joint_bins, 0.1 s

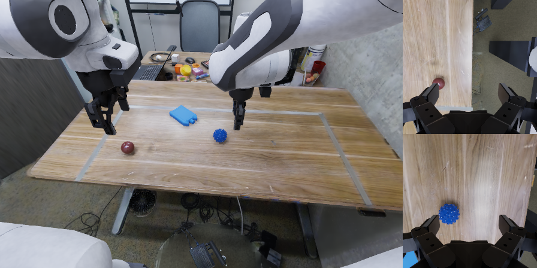R joints 8 5 12 -131 -1 137 65, 497 -74 185, 1 1 -100, -100 -1 -1, 85. L joints -1 -41 0 -154 1 113 44, 328 247 316, 0 1 -100, -100 1 0, 85. Camera -14 -3 641, 68 7 -73, 9 -100 -2

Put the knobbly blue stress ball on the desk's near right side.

130 138 127 135 125 131 131 255 128 128 128 128 128 128 128 255
